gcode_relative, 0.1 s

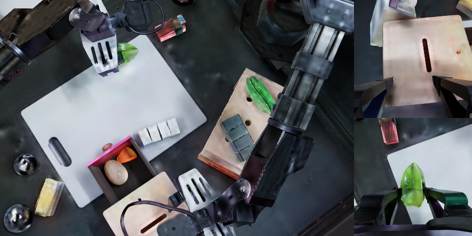R -137 81 100, 6 19 -98, 94 -33 0, 38. L 235 -7 132, -5 -57 -82, -99 11 -2, 52. Camera 164 30 794, -15 11 -98, 57 82 1

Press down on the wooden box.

T1 G91 G1 X0.0 Y0.0 Z0.0 A0.0 B0.0 C0.0 S34.9
T2 G91 G1 X-0.1 Y-0.3 Z-2.1 A0.0 B0.0 C0.0 S53.7
